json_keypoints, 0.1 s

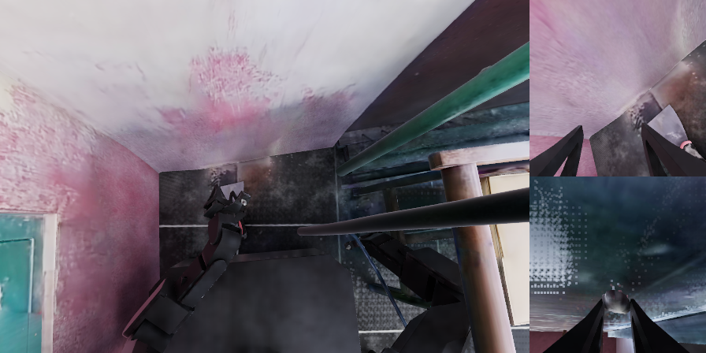R 228 -487 29, 16 -50 -85, 95 30 0, 25. L 405 66 272, 83 3 -56, -35 -76 -55, 55. Camera 306 -11 1138, 15 -6 -99, -8 -100 4
{"right": {"points": [209.4, -426.9, 131.2, 207.0, -494.2, 29.3, 250.0, -480.5, 29.3]}, "left": {"points": [305.5, 62.4, 340.0, 391.6, 37.3, 251.9, 417.6, 94.5, 293.0]}}

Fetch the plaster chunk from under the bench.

{"right": {"points": [209.3, -428.5, 132.0, 214.2, -493.5, 30.1, 243.1, -484.4, 30.2]}, "left": {"points": [305.6, 54.5, 336.0, 390.9, 29.6, 246.8, 418.1, 86.8, 289.6]}}
